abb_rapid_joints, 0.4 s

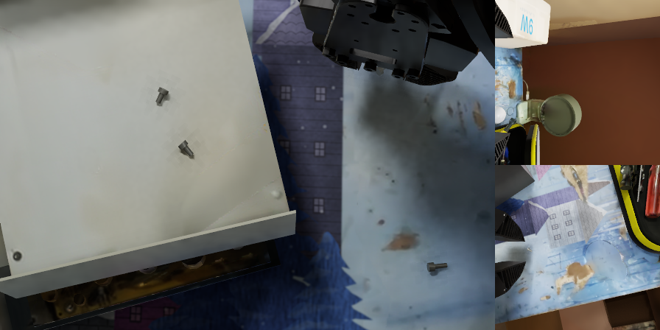R joints -74 -36 106 -109 -157 -9 -68, 351 -77 53, 0 0 -100, -34 -94 0, 23. L joints 21 10 4 -137 9 38 -5, 471 223 213, 95 -16 -28, -17 -99 0, 94. Camera 152 -18 854, 18 3 -98, -8 -100 -4
T_ROB_R: MoveAbsJ [-73.5,-35.6,106.4,-108.8,-157.3,-8.9,-67.7], vmax, fine, tool0;
T_ROB_R: g_MoveTo 22.8;
T_ROB_L: MoveAbsJ [20.6,10.4,3.8,-136.8,9.4,37.8,-5.3], vmax, fine, tool0;
T_ROB_L: g_MoveTo 94.4;

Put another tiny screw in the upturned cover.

T_ROB_R: MoveAbsJ [-72.9,-35.2,106.9,-107.9,-156.7,-8.7,-66.9], vmax, fine, tool0;
T_ROB_R: g_MoveTo 23.4;
